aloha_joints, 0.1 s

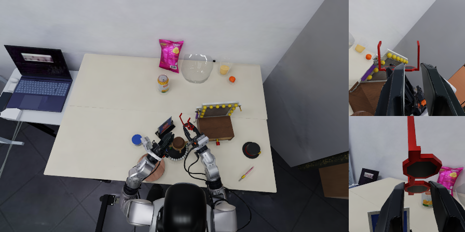R joints -22 -7 13 -18 16 12 14, 353 -5 224, 75 60 30, 62 -78 -1, 26. L joints -11 26 6 -46 -93 27 16, 289 62 270, 77 -57 27, -57 -45 68, 17. Camera 56 42 1001, 40 2 -92, 7 -100 1
[-0.195, 0.457, 0.097, -0.808, -1.616, 0.478, 0.282, 0.21, -0.385, -0.116, 0.219, -0.321, 0.278, 0.203, 0.247, 0.32]

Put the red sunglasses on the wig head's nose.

[-0.193, 0.477, 0.111, -0.808, -1.632, 0.487, 0.286, 0.23, -0.374, -0.118, 0.215, -0.332, 0.288, 0.204, 0.252, 0.00]
